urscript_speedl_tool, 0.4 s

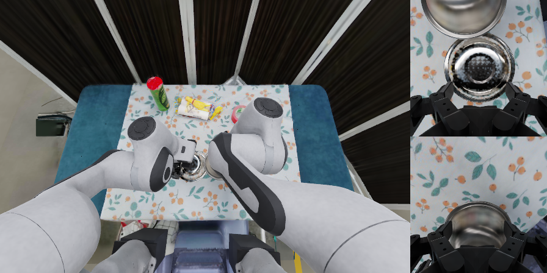R 100 675 168, -15 98 -11, 58 0 -81, 80. L -75 702 150, 20 98 -4, -18 0 -98, 82. Camera 846, 1 94 35, 100 -2 0

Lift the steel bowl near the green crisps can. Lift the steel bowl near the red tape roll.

speedl(in_tool([0.036, 0.021, 0.029, 0.00, 0.00, 0.00]), a=5) # right
rq_move(48) # right
speedl(in_tool([-0.030, 0.031, 0.014, 0.00, 0.00, 0.00]), a=5) # left
rq_move(49) # left
